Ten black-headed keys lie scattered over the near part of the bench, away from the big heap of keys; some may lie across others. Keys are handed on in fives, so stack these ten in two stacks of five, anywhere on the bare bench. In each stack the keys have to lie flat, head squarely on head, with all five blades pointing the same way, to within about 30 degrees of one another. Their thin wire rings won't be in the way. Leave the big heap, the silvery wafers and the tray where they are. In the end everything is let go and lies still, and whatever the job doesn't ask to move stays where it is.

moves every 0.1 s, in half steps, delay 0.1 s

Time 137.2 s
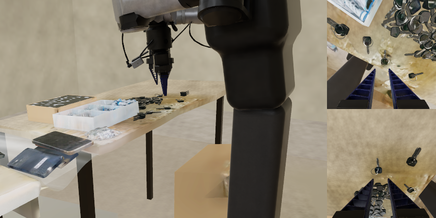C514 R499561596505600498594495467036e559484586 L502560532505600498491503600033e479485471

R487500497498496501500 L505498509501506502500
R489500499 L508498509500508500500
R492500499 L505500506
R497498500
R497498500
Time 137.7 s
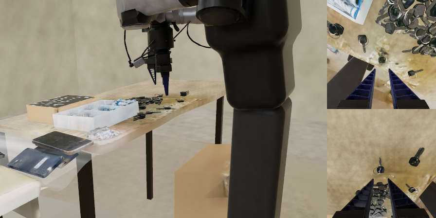C514 R497561596505600498595495468036e557485585 L503560534504600498496502600033e481483474

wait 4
R502526499 L502526499
R503552497 L504552499
R507562497 L503560497
R507554499 L503552497
R504538499 L502536499
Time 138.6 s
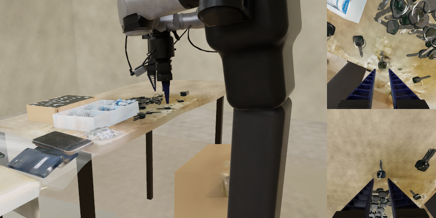C514 R497570595504600498595496469036e556488584 L504569534504600498496503600033e482487474

R504526499 L503524500
R503512500500500500475 L500510503502500499477
R503506500499500498475 L498504501502500499477
R501502502500500500485 L498500501500498500486
R501500502500500500490 L500500500500498500489
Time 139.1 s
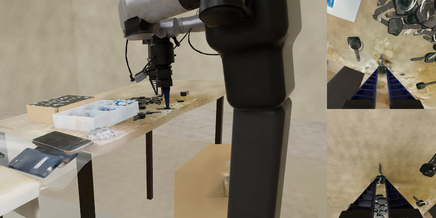C514 R498574595505600498595495469022e556490583 L504573533505600498497503600022e483490474

R501502502500500500490 L501500502500500500489
R501502502500500500490 L500500500501500502489
R501486502502504499490 L498486501500492500490
R501472502502506499490 L498472501500484500490
R500462500500508500490 L497458500500476500490
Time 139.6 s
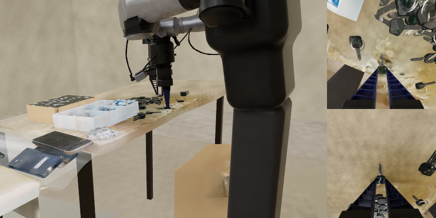C514 R498573595505600498594494467022e556489583 L504571533505600498492503600022e482489473

R502460499498512501490 L499452496500470500490
R509458498501512502490 L487450484498466501490
R514456499501512502490 L480450475498466501490
R526464494500512500490 L471466464498466501490
R535474495500512500490 L468480457498468501490
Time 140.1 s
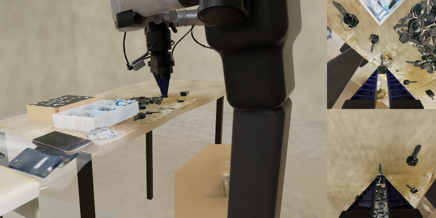C514 R501563595505600498590494457022e562485586 L501560529505600498463504593022e477484468

R542484494500512500490 L467494450498466501490
R543488496501512502490 L467498450500466500490
R545492495501512502490 L465502451500468500490
R543494493500512500490 L464502452498466501490
R539496494500510500490 L468502457498468501490
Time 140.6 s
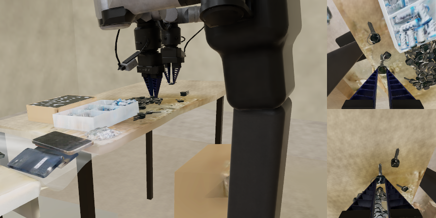C514 R512560594505600498584495446022e574482590 L491559517504600498436505577022e469483455

R532496495498508501490 L474502465500474500490
R527498496498508501490 L479502474500480500490
R514498499 L487502484500490500490
R510498497500504500490 L490500488501490502490
R510496497 L490500488501488502490
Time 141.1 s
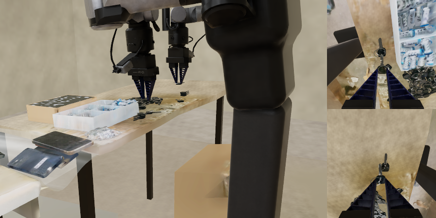C514 R519560594505600498580494441022e581480591 L486560509504600498423505564022e465483446

R513498497501504502490 L489500486500490500490
R509498498 L491500489500492500490
R509498498 L492500491500492500490
R507496499500502500490 L494500492500492500490
R507496499 L494500492500492500490
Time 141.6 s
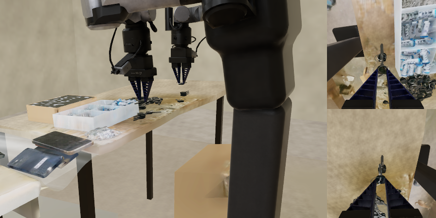C514 R522560593505600498579495439022e584478592 L483560506504600498418505557022e464483443

R507498499500504500490 L494498492500494500490
R504498499 L496498495e500510490
Le501510494
R499496498
hold
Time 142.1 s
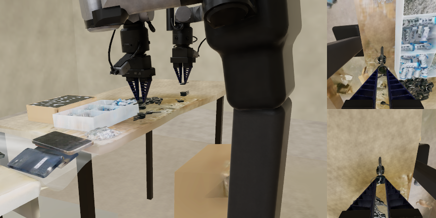C514 R524560593506600498578495437022e586478592 L482560504504600498416505554022e464484441

hold
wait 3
R501516502 L499516498
R503532500 L500534497
R506538501 L501540494
R506536501499502498490 L501534494
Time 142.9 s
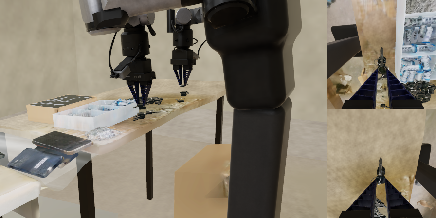C514 R523563593505600498577495437022e586479592 L482563504504600498416505554022e464486441

R504528502 L500526497
R504524499 L500522497
R503514500500500500515 L499512498500502500514
R503506500500500500515 L500504500500500500513
R501502502500498500511 L500502500500500500509
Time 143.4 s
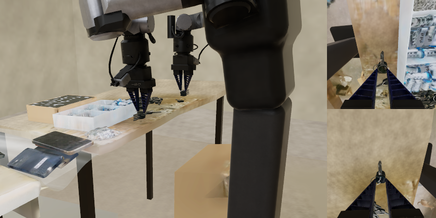C514 R524568594505600498576495436030e586481591 L482568504504600498416505554028e465488440

hold
hold
hold
hold
R500488500500492500500 L500486500502508499500
R500474500500484500500 L500472500502514499500
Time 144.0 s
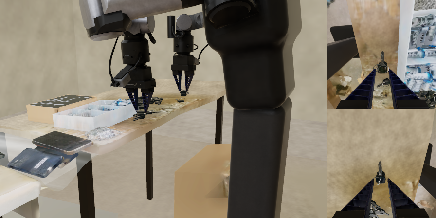C514 R524568594505600498578495437036e586481591 L482568504504600498417505555033e465488440

R498462494498472501500 L500468503503524500500
R494460487498462501500 L501472507503532500500
R491466473498460501500 L504476512502532499500
R489474460498460501500 L507478518502532499500e505500522
R488484453498460501500 L508484522500532500500e506504526
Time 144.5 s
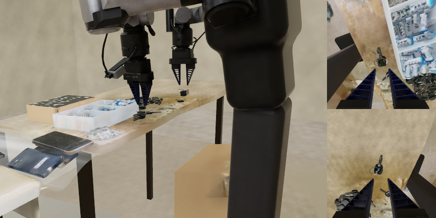C514 R524560590506600498592494462036e585478592 L483562505505600498433504574033e465485442

R487492449497460503500 L509490527502532499500
R490498449498458501500 L509494527502532499500
R490500449498458501500 L509494527502532499500
R489500448498458501500 L510496525502534499500
R490500449498460501500 L510498525500534500500
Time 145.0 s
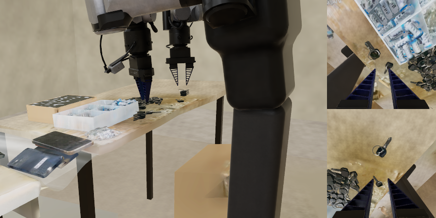C514 R521559578505600498600495497036e581480591 L485560512505600498459503591033e467485449

R491500451498462501500 L510498522500530500500
R493500459498468501500 L508498519500524500500
R493500469500474500500 L506500513500518500500
R496500483500486500500 L503500507500510500500
R496500483500488500500 L502500506500510500500
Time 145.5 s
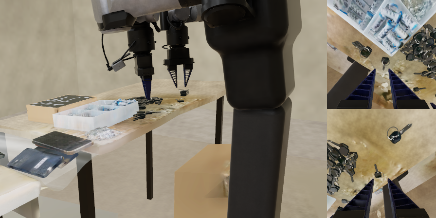C514 R519559568505600498597496524036e576482591 L487560517504600498480503598033e469485455

R496500483500486500500 L503498507500512500500
R496500483500486500500 L503498507500510500500
R497500487500488500500 L502500506500508500500
R497500487498488501500 L504500505499508498500
R497500487498488501500 L504498505499508498500
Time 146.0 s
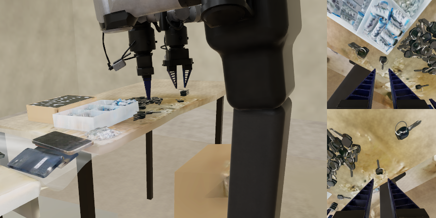C514 R519559565505600498594496534036e574483590 L488560519504600498489502599033e470485457

R497500487500490500500 L502498506500508500500
R498500488500492500500 L503500503
R498500494e496490501
Re496488501 Le498490501
Le498490501
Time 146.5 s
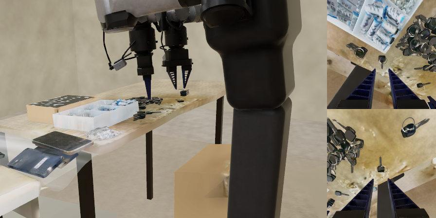C514 R518559563505600498592497539036e573483590 L488560520504600498494502600033e470485458

hold
hold
hold
R502526499 L502524499
R503552500 L502552499
R506562498 L502562496
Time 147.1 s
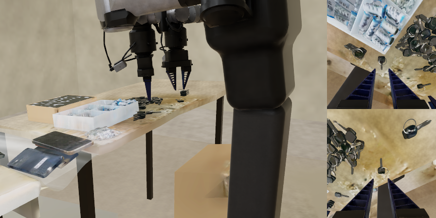C514 R518562563504600498592497540036e573483590 L488563520504600498494502600033e470485458

R504554499 L503554497
R503538497 L502536499
R505526496 L502524499
R500512497500500500475 L498512501500500500477
R502506499500500500475 L500506500500500500477
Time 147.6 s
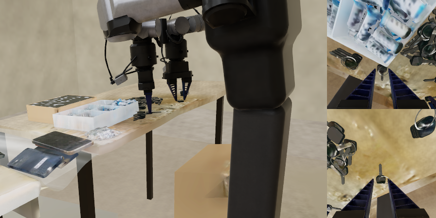C514 R519572563504600498592497540031e573487589 L489573519504600498493502600029e472490458

R500502500500500500485 L500502500500500500486
R502502499500500500490 L500500500500500500489
R502502499500500500490 L500500500500500500489
R502502499500500500490 L500502500500500500489
R502488499500506500490 L500488500502510499490
R502474499500512500490 L500472500502518499490
R498466501502520499490 L497466500502528499490
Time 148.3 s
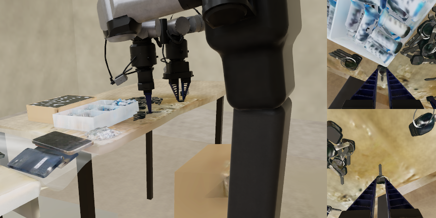C514 R519571563505600498593496537023e573487589 L489572519505600498498502600022e472490458

R495466504503524500490 L499466498503536500490
R496464508501526502490 L496466495503538500490
R498460510500528500490 L497464493502538499490e496492495
R498464517503528500490 L492468486502538499490e493492488
R499468521503528500490 L489474480502538499490
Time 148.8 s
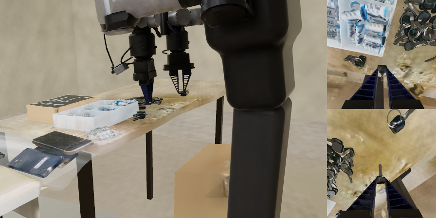C514 R519563564505600498599495514023e575483590 L488564518505600498530501595022e470486457

R503476529500528500490 L486480473502538499490
R500482536501528502490 L487484472503538500490
R503490539503528500490 L488492469503538500490
R503494536502528499490 L488496469502540499490
R503498539502530499490 L485498469502538499490
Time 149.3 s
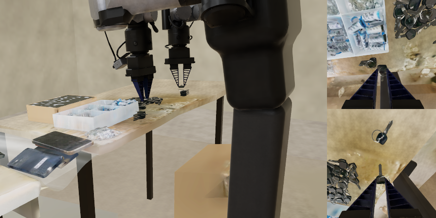C514 R520558572505600498599495489023e579479591 L484560511504600498562499579022e467483451

R503500539500530500490 L485498466502538499490
R505500537500528500490 L487498464502538499490
R505500537503530500490 L486500467502538499490
R503500539503530500490 L493500482502566499490
R503500539502528499490 L499500493503592497490
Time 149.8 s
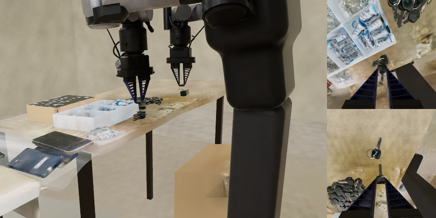C514 R521559581505600498593495463023e583478592 L480560503505600498587497549022e465482444

R502500524500518500490 L500498500502556499490
R501498520500516500490 L500500500503546500490
R502498522500518500490 L498500501503562500490
R502498524501518502490e508506501 L500500500503562500490
R501500514501510502490e507508499 L498498501502534499490
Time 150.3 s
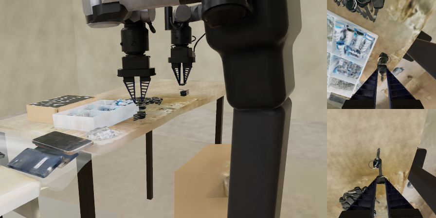C514 R522559588505600498585495448023e584477592 L481560503505600497599495490022e465481444

R500500510500508500490 L501498502502526499490
R500500510500508500490 L498498501502530499490
R500500513500510500490 L498498501503534500490
R500498513500510500490 L498500501503532500490
R500498513500510500490 L500500500502532499490
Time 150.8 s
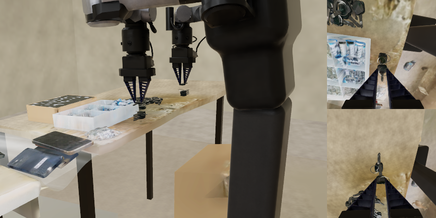C514 R523560591505600498581495441023e585478592 L481560503505600498592495462022e465481444

R500498513500510500490 L500500500500532500490
R499498508500506500490 L500498500501518502490
R498498504 L500498500501506502490
hold
hold
